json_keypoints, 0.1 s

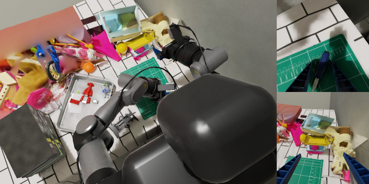R 440 -228 224, 80 9 -60, 11 -99 0, 101. L 276 -155 19, -19 -56 -81, -90 43 -9, 45. Camera 97 95 1004, 24 -13 -96, -49 -87 0
{"right": {"points": [344.0, -239.1, 296.0, 432.8, -168.0, 224.4, 446.2, -288.2, 223.9]}, "left": {"points": [297.8, -88.2, 115.9, 246.4, -141.0, 15.7, 304.6, -168.7, 21.4]}}

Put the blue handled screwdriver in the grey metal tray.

{"left": {"points": [299.3, -87.3, 115.4, 248.7, -139.6, 14.8, 306.1, -167.0, 20.5]}}
